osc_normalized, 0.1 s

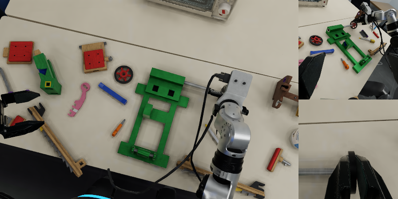R 419 -199 54, 72 -4 -70, -8 -100 -2, 8. L 223 226 217, 47 -85 -25, -71 -53 46, 82. Camera 143 -40 808, 25 6 -97, 23 -97 0

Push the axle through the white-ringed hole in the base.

[0.001, 0.019, 0.000, 0.000, 0.000, 0.000, 1.00, 0.000, 0.000, 0.000, 0.000, 0.000, 0.000, -1.00]
